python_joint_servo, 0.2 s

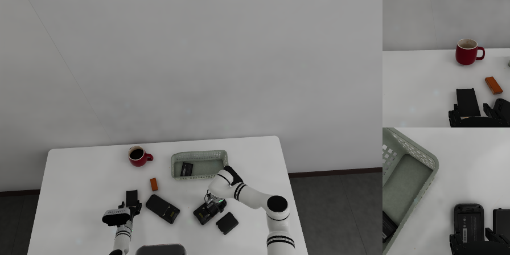R joints 67 97 30 57 80 -65 -76, 358 -131 46, 0 0 -100, -81 -59 0, 57. L joints -2 -96 -34 -104 29 57 97, 364 243 64, 74 5 -67, 8 -100 0, 61. Camera 71 -19 1275, 49 -1 -87, -3 -100 0
right.servo_j([1.166, 1.701, 0.519, 0.988, 1.404, -1.132, -1.330])
right.gripper.move(0.057)
left.servo_j([-0.029, -1.670, -0.597, -1.816, 0.504, 0.997, 1.697])
left.gripper.move(0.061)

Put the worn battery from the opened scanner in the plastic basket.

right.servo_j([1.162, 1.716, 0.516, 0.966, 1.401, -1.122, -1.344])
right.gripper.move(0.056)
left.gripper.move(0.062)
